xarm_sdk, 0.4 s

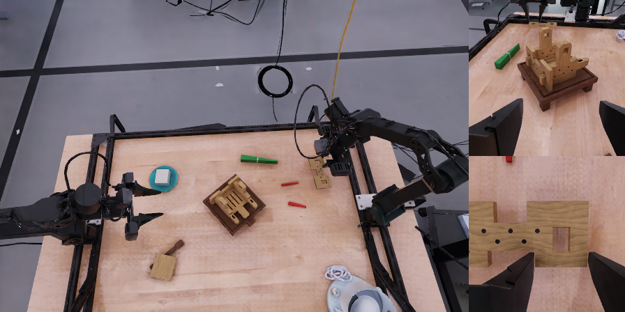R 201 -324 54, -3 26 -97, 100 9 0, 40. L 41 206 174, 15 -91 -38, -99 -16 0, 59. Camera -231 -5 996, 44 -1 -90, -6 -100 -1
right.set_servo_cartesian([201.1, -323.7, 54.0, -179.8, -14.9, 95.2])
right.set_gripper_position(396)
left.set_servo_cartesian([41.0, 206.3, 174.0, 179.7, -67.8, -80.4])
left.set_gripper_position(595)

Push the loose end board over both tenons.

right.set_servo_cartesian([172.7, -289.3, 70.7, -187.3, -6.0, 112.7])
right.set_gripper_position(277)
left.set_servo_cartesian([40.9, 206.2, 174.3, 179.7, -67.8, -80.4])
left.set_gripper_position(585)
